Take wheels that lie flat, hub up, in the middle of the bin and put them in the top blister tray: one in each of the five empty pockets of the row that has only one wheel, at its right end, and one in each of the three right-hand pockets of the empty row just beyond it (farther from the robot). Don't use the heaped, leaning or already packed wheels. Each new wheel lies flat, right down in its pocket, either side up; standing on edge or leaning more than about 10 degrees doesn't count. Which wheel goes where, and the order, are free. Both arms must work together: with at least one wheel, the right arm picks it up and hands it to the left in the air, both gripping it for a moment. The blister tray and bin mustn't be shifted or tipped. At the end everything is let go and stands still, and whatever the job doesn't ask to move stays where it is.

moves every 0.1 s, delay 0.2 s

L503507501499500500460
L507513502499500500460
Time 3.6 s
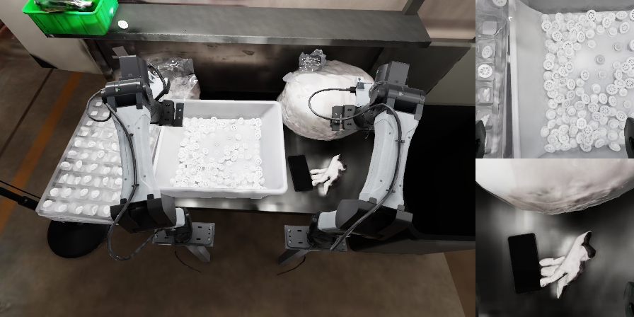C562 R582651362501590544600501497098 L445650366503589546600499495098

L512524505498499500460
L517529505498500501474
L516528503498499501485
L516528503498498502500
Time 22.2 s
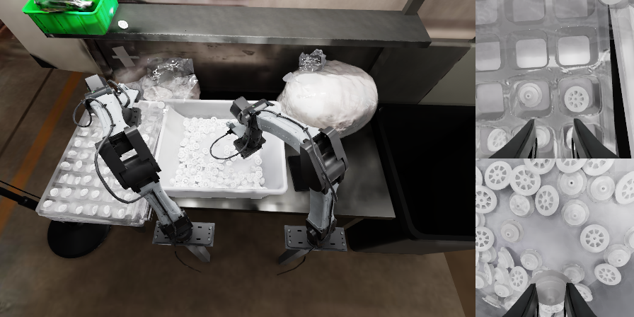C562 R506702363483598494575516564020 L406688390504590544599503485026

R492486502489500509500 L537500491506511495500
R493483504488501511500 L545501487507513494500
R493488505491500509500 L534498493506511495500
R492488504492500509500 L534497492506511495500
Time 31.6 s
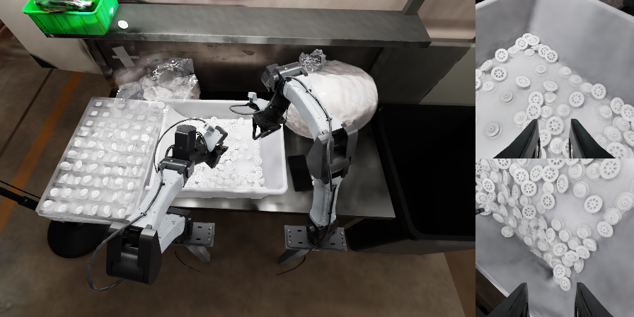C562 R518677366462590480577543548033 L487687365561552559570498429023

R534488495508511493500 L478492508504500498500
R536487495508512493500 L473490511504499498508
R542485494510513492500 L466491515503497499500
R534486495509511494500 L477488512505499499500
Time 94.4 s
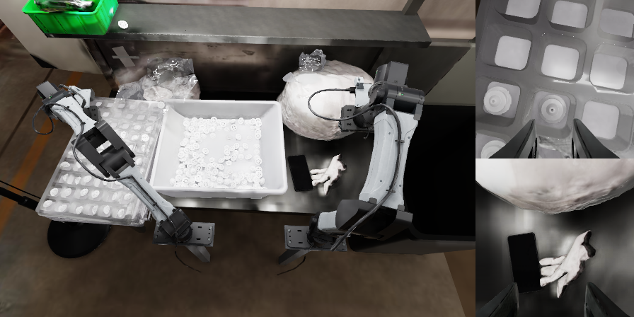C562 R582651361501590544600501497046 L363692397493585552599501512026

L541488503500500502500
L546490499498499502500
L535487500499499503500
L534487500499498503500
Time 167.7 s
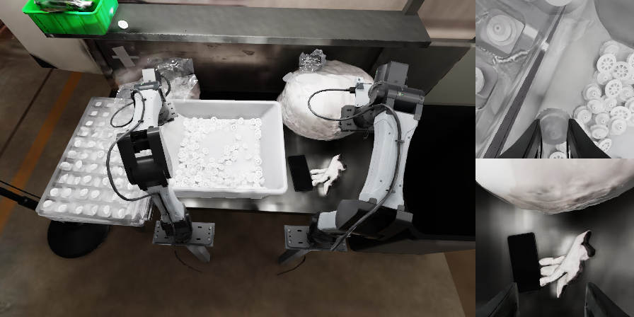C562 R582651361501590544600501496046 L429692395490594531592497540020

L473486515505517500500
L471486517505518499500
L461487519505520500500
L472488514504516500500
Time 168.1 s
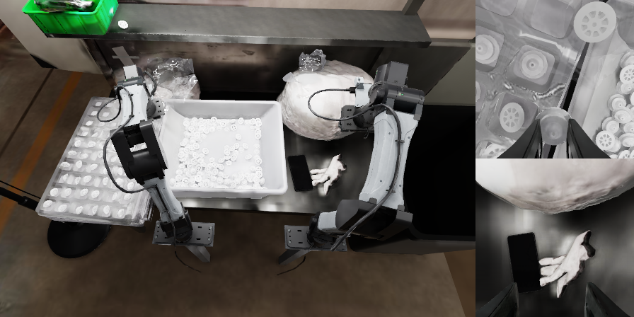C562 R582651361501590544600501496046 L418692399493594532596498527020

L473488515505516500500
L470486517505517500500
L460487520506518500500
L469489514506514500500
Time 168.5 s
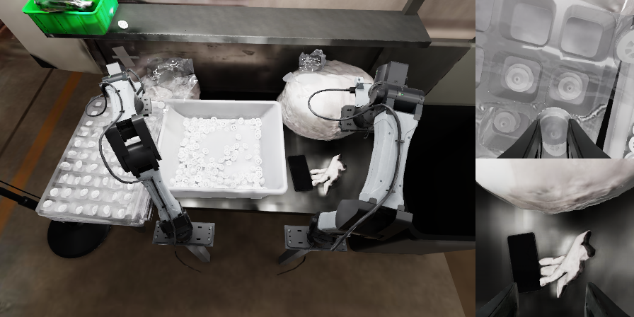C562 R582651361501590544600501496046 L408692402497595532599498514020

L472492513506515500500
L475491512506515500500
L472492514507515500500
L480493509506511500500
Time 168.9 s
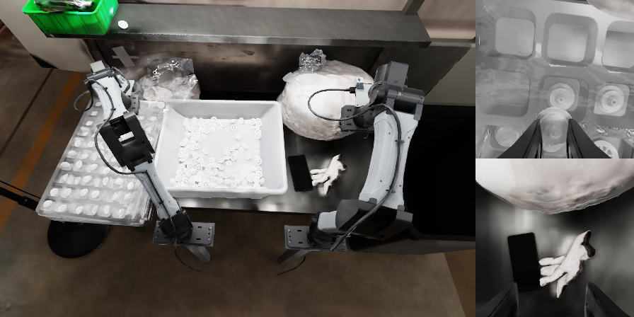C562 R582651361501590544600501496046 L398693405500595531600499503020

L486496506506508499500
L491497505505505499500
L491498505506504499500
L489499505506502499500
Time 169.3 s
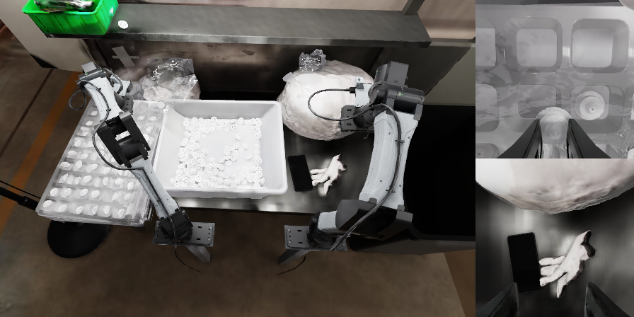C562 R582651361501590544600501496046 L391696407503595532600499493020

L491498504505502498500
L494501501503502497500
L495504502503501497500
L495502503504501497500
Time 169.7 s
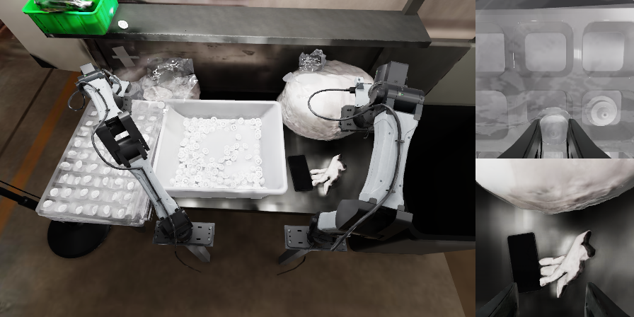C562 R582651361501590544600501496046 L389697408502594533600501491020

L495502503504501498500
L496503501503501497500
L497502500503501497500
L497500499503501497500
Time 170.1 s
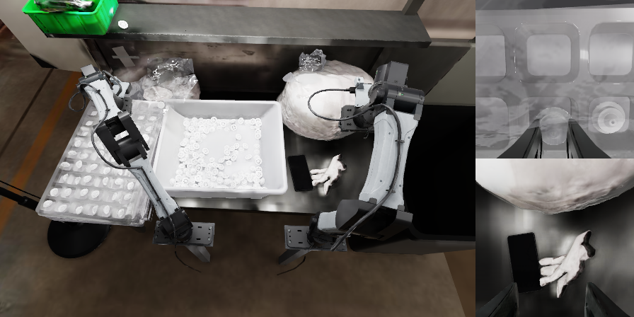C562 R582651361501590544600501496046 L388699409502594534600501491020

L497498499503501497500
L496495500503501497500
L496495500504501497500
L497495501503501498500
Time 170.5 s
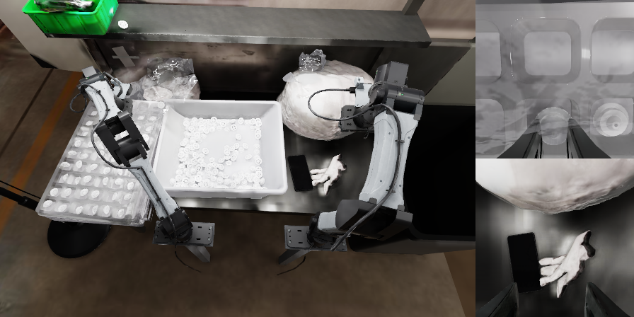C562 R582651361501590544600501496046 L388700409503594534600500491020

L499495502
L501496503
L500496502
L500496502
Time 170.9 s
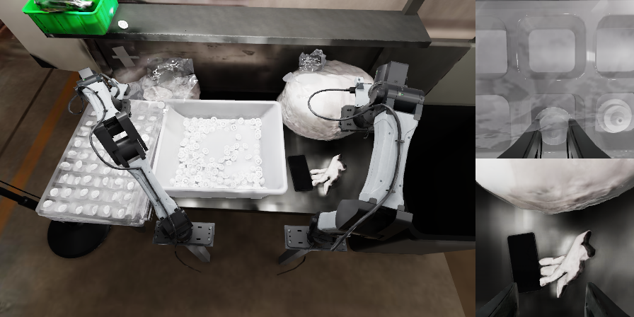C562 R582651361501590544600501496046 L387700408505593535600498490020

L499497501
L499498500
hold
hold
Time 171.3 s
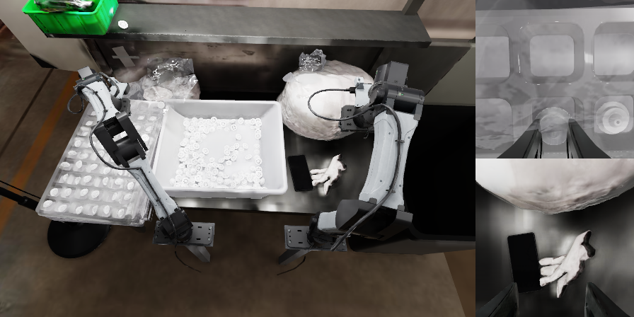C562 R582651361501590544600501496046 L387699409505593537599499490020

hold
hold
L500500500500500500514
L500500500500500500506
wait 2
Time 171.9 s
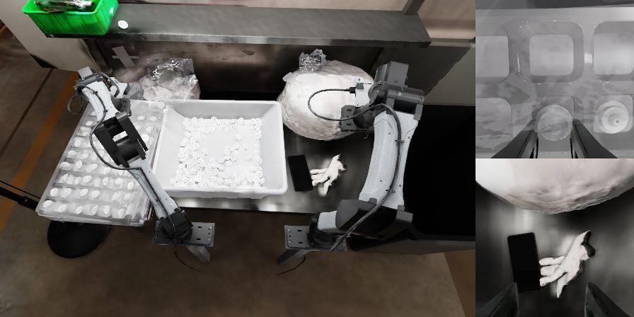C562 R582651361501590544600501496046 L387699409505593536599499490027

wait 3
L500493500501500501500
L500486500503500502500
L500475500505500503500
L500464499507500504500
L498454493510500504500
L496445486513500503500
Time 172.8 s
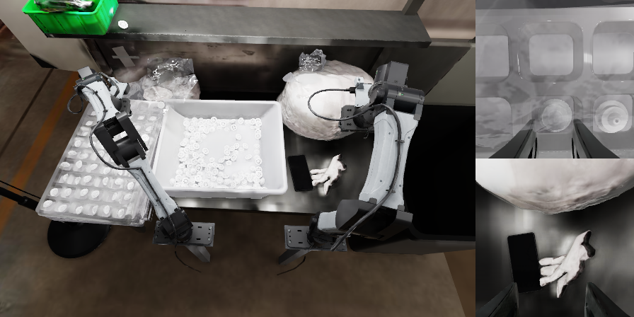C562 R582651361501590544600501496046 L387699409505593536599499490026

L493439470514500501507
L490442459513500498507
L491449456511501497500
L494455458511502496500
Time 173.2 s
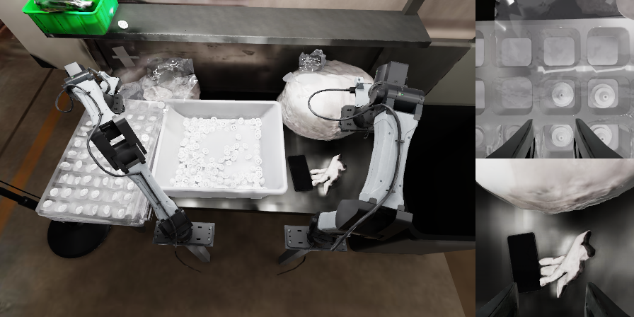C562 R582651361501590544600501496046 L385685403503589546600502491031

L500466469509503497500
L504473478508504497500
L508483488505504498500
L509488494504503499500
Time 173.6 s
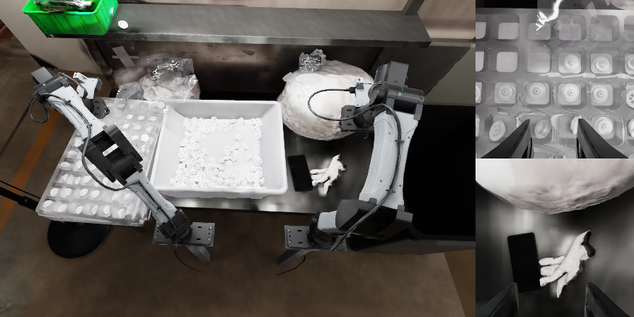C562 R582651361501590544600501496046 L380673391504585553600499493032

L508489497503502500500
L507489497503501500500
L507489496
L507489496
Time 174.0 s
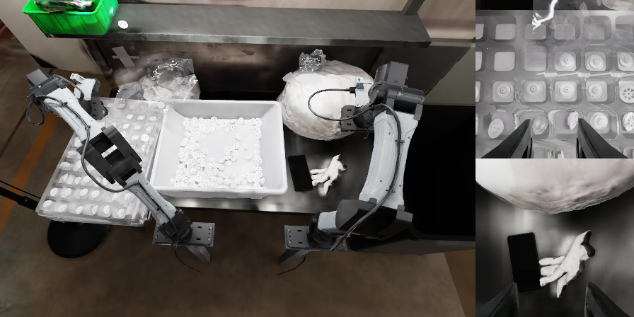C562 R582651361501590544600501496046 L380672389507583555600498491032

L506491496
L503495498
hold
L499502500
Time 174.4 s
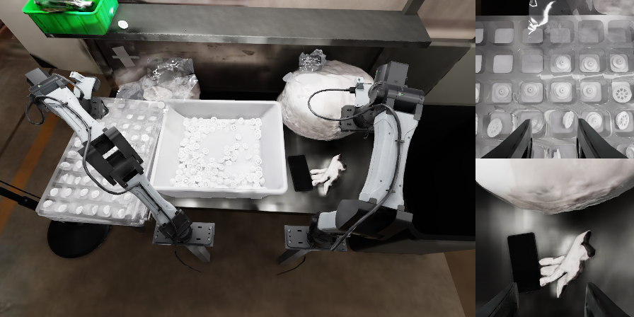C562 R582651361501590544600501496046 L382669389507582557600498491033

L499502500
hold
hold
hold
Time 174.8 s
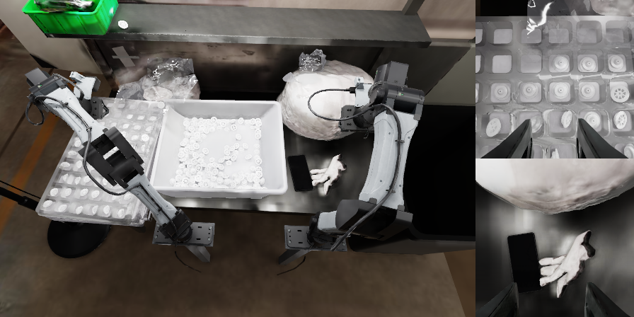C562 R582651361501590544600501496046 L382669388507582557600498490033

hold
hold
hold
hold
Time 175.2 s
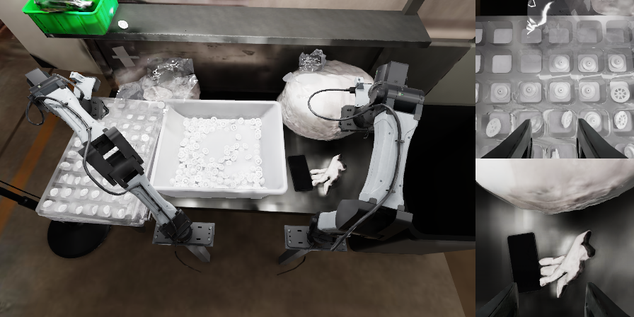C562 R582651361501590544600501496046 L382669389507582557600498491033

hold
hold
hold
hold
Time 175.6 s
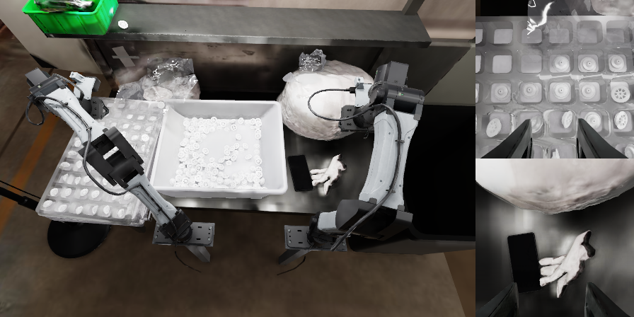C562 R582651361501590544600501496046 L382669389507582557600498491033

hold
hold
hold
hold
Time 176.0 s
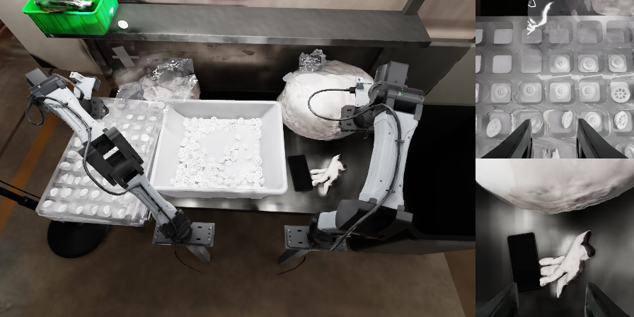C562 R582651361501590544600501496046 L382669389507582557600498491033

done
